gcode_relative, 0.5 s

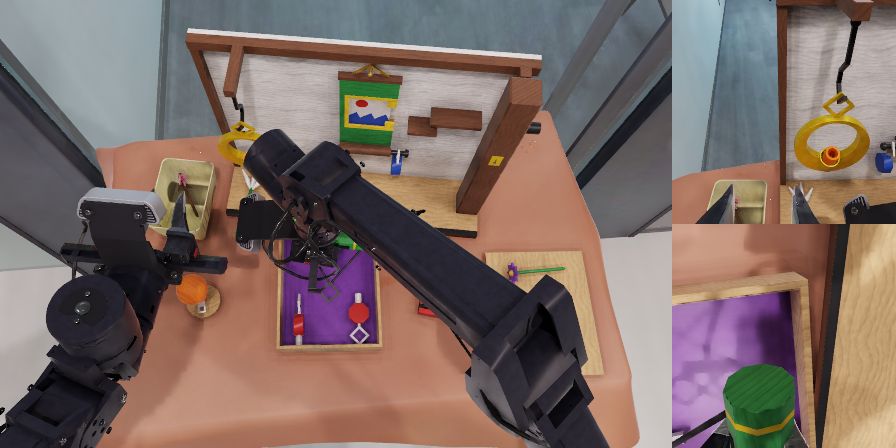R 396 18 81, 15 2 -99, 98 -11 15, 26. L 382 183 246, 96 -12 -24, -13 -99 -1, 27. Camera 126 -3 813, 37 0 -93, -3 -100 -1

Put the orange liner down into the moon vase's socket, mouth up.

T1 G91 G1 X1.8 Y7.9 Z-13.9 A-2.3 B1.6 C4.4 S0.0
T2 G91 G1 X0.0 Y0.0 Z0.0 A0.0 B0.0 C0.0 S27.9
